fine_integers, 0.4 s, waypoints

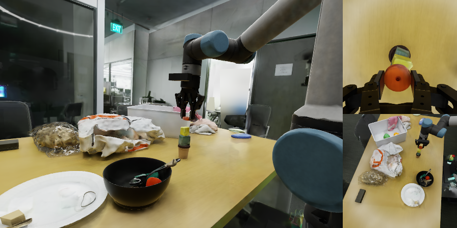R 471 -84 182, 0 0 -100, 100 -7 0, 34. Camera 103 481 271, 62 -77 -13, -77 -63 7
47067,-8400,18248,23019,21367,86,3389

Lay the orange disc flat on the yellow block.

47080,-8414,16788,23038,21366,49,17
